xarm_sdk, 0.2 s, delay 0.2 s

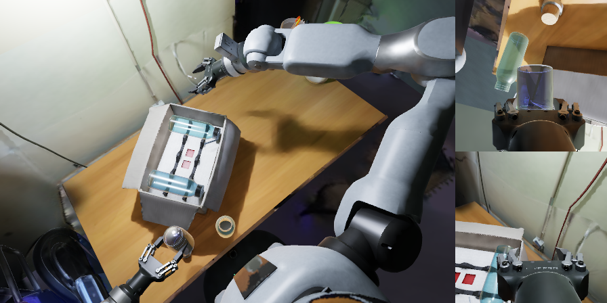R 630 -227 325, 62 42 -67, 66 -73 15, 72. L 270 111 192, 23 -91 -33, 91 32 -27, 69. Camera 147 11 963, 30 -25 -92, -63 -77 0
right.set_servo_cartesian([629.9, -227.4, 324.7, 167.2, -46.7, 51.5])
right.set_gripper_position(603)
left.set_servo_cartesian([269.9, 111.1, 191.6, -141.2, 64.8, 145.8])
left.set_gripper_position(576)

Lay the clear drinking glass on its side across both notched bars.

right.set_servo_cartesian([630.3, -226.3, 322.3, 167.1, -46.6, 51.5])
right.set_gripper_position(593)
left.set_servo_cartesian([286.8, 88.8, 244.7, -131.5, 53.4, 158.0])
left.set_gripper_position(234)
